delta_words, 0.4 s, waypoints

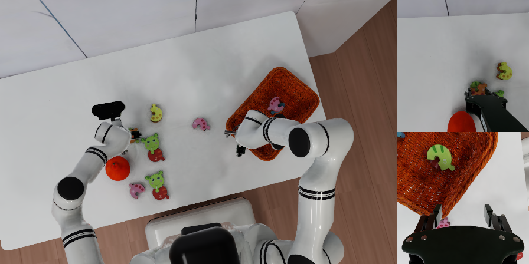R 135 1280 144, 0 100 1, -9 1 -100, 62. L -236 1386 171, -2 99 12, 99 0 15, 50. Camera 1417, 0 99 13, 100 0 0

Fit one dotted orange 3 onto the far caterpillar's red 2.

R left 1 near 1 tipaway 0 open 1 L right 34 up 26 near 22 ccw 8 close 13
